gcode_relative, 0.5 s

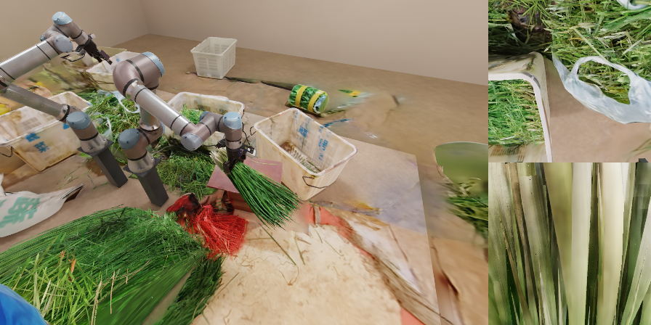R 82 -826 547, -5 -5 -100, 97 -24 -4, 78. L 370 272 819, 46 0 -89, -1 100 0, 87. Camera -557 -1173 1350, 63 30 -71, 43 -91 0

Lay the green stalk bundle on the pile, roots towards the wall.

T1 G91 G1 X-94.3 Y12.4 Z32.3 A-1.0 B-1.0 C10.9 S38.0
